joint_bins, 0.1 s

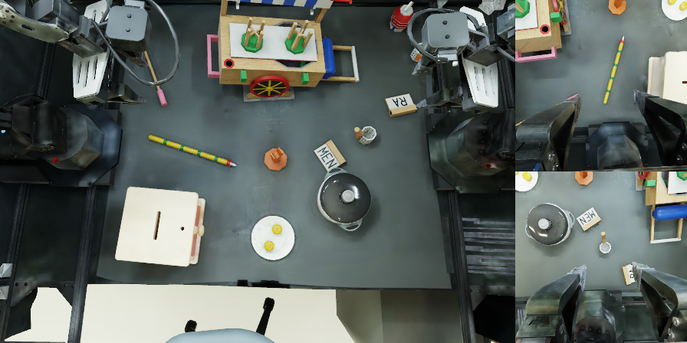R joints -14 -40 29 6 77 -14, 33 -241 286, 0 41 -91, 100 2 0, 52. L joints 10 -38 27 -4 77 9, 36 235 288, 0 -41 -91, -100 -1 1, 60. Camera -239 26 818, 22 1 -97, 2 -100 -1

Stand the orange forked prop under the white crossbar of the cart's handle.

131 137 127 125 132 130 171 128 128 128 128 128 128 255
